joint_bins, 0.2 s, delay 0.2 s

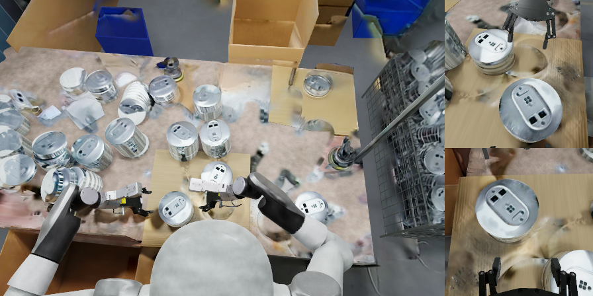R joints 34 27 -50 -110 0 58 54, 343 59 152, 9 62 -78, 99 -10 4, 69. L joints 11 73 3 -105 -22 12 -64, 329 274 144, 15 -62 -77, -98 -18 -4, 69. Camera 70 -24 1214, 41 1 -91, 0 -100 -1

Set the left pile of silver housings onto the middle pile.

131 124 122 134 127 126 130 255 119 124 136 132 134 126 120 255
